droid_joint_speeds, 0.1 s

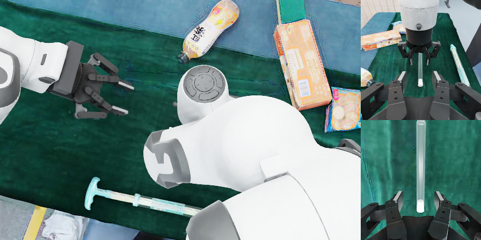R joints 32 46 0 -122 1 168 74, 454 31 85, 0 0 -100, -100 -4 0, 52. L joints 83 61 -59 -139 3 149 69, 445 191 224, 3 -82 -58, -100 -4 0, 42. Camera 218 11 1105, 23 6 -97, 24 -97 0

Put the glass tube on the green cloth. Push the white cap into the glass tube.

[0.00, -0.20, 0.01, -0.11, 0.00, -0.09, 0.00, 0.35, 0.00, 0.00, 0.00, 0.00, 0.00, 0.00, 0.00, 0.51]
